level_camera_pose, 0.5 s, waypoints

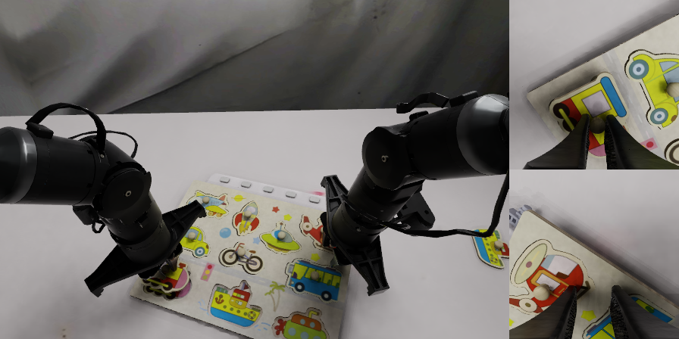R 108 435 297, -14 97 20, 24 23 -94, 26. L -142 435 276, 3 98 17, 75 -14 64, 11. Camera 477, -2 67 74, 100 3 0
R527609324486597520524523406026 L464609319503598517575486564011

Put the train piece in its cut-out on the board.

R527609325485597521523524406026 L465610318503598517575486564000
